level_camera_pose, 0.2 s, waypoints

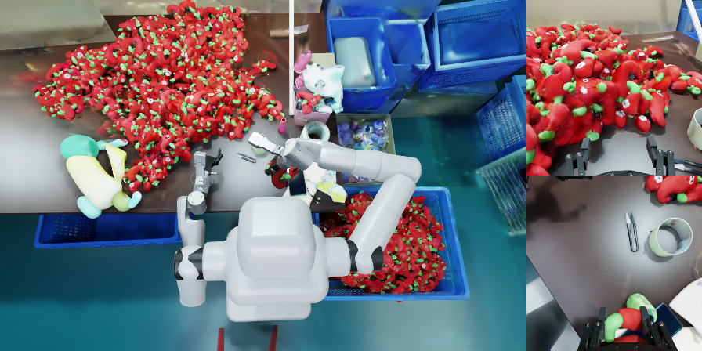R 37 1030 387, -33 92 22, 52 -2 85, 40. L -218 1093 480, 8 27 96, 100 3 -9, 70. Camera 1227, 1 95 32, 100 -1 0
R509758347467592522552498585040 L446773370508527596600503491070

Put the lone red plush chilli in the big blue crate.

R512755349468592523552496585000
